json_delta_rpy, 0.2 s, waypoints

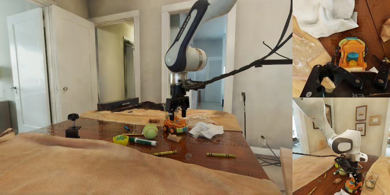R 523 -177 62, -1 0 -100, 21 98 0, 88. Camera 187 530 250, 59 -80 -11, -80 -59 -2

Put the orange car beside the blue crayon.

{"arm": {"position": {"x": -1.2, "y": 1.8, "z": -10.1}, "rotation": {"roll": 0.3, "pitch": -0.1, "yaw": 0.0}}}
